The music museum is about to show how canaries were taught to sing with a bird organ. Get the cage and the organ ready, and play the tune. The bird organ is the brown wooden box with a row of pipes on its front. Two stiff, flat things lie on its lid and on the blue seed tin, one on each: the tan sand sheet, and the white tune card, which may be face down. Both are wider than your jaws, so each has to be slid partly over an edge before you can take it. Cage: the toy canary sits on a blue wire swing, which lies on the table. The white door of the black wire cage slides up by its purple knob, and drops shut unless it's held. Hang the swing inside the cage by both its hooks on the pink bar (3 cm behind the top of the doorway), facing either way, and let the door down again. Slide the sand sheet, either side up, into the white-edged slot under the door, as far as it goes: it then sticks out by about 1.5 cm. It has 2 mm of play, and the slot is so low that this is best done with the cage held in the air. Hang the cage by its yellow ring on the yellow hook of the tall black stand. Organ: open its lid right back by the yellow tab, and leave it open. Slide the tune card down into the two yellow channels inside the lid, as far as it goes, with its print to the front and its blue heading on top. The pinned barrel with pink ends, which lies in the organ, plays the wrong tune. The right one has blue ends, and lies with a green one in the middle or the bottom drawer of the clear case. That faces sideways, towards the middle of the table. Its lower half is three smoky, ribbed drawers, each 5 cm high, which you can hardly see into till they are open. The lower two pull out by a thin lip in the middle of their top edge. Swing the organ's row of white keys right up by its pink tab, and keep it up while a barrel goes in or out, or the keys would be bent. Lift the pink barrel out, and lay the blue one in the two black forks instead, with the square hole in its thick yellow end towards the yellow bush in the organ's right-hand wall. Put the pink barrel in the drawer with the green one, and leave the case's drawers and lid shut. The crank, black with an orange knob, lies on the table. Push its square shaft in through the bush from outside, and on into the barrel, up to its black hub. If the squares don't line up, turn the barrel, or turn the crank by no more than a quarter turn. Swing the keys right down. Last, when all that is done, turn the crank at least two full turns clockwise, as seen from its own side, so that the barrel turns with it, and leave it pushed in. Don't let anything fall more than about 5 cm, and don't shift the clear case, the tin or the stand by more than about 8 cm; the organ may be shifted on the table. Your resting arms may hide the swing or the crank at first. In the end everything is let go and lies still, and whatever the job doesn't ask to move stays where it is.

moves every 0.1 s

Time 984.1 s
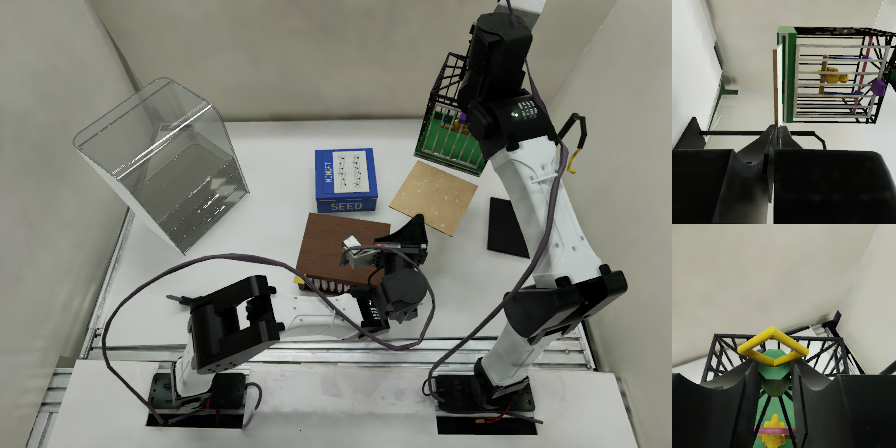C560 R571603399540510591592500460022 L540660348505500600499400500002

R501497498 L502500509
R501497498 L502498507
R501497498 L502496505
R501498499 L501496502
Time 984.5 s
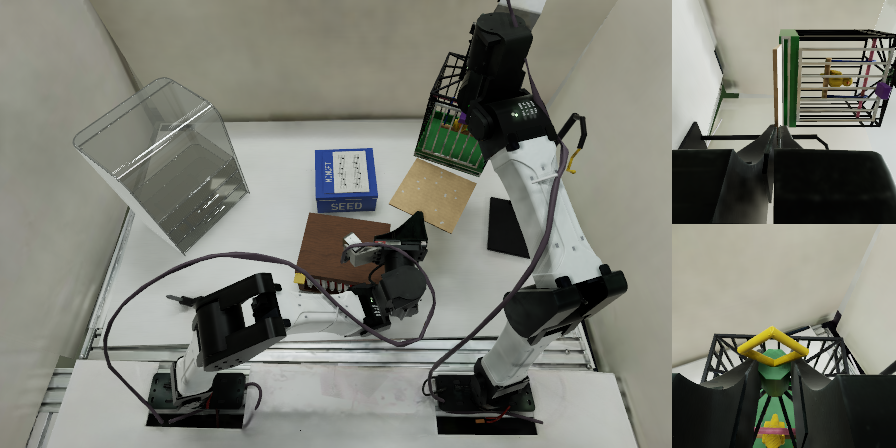C560 R571603399540510591592500460022 L541660350504499600500400499002

R501498499 L501497501
R501499499 L501497500
L501498501
L501498501
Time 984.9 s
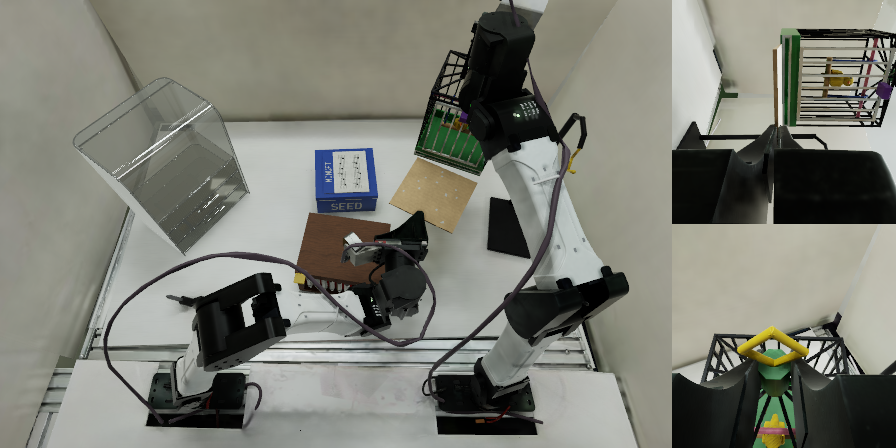C560 R571602399540509591592501460022 L541660350504499600500400499002

hold
R500503501
R500503501
R500503501
R500503501
R500503501
R499503501
R499503501 L500498500501499499498
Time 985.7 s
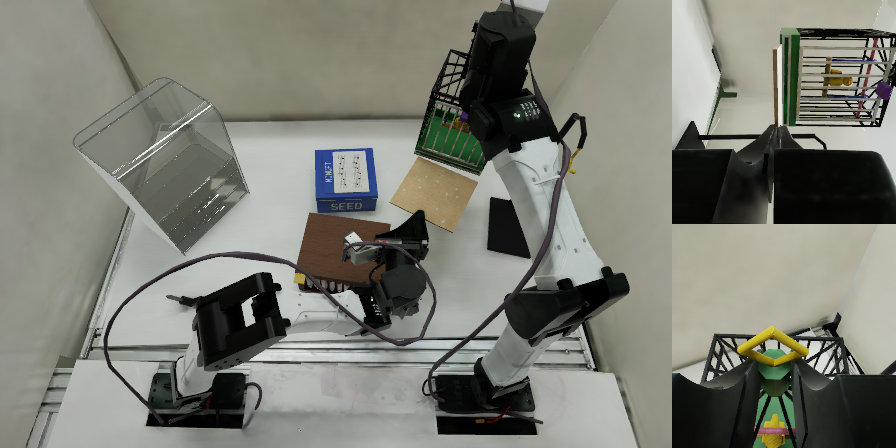C560 R571602398540509591592501460022 L541659350504498600499400498002

R499503501 L500497500
R500503501 L501496500
R500503501 L500495500
R500503501 L500495500
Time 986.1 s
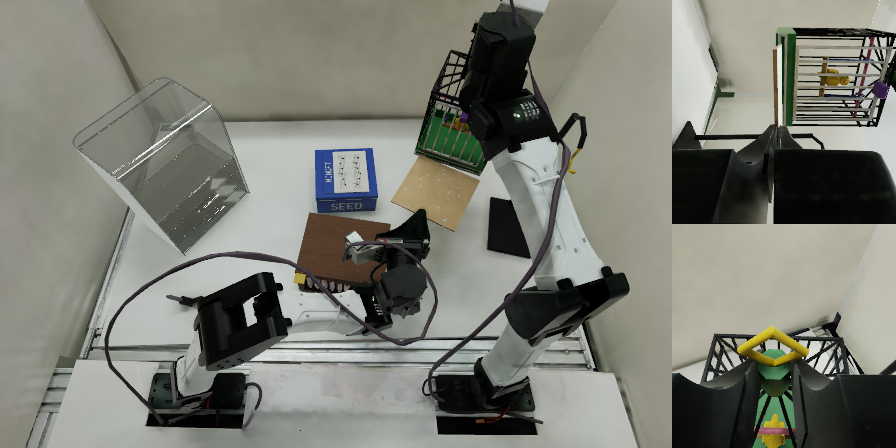C560 R571602398540509591592501460022 L542658350504498600499400498002

R500502501 L499497500
hold
hold
hold
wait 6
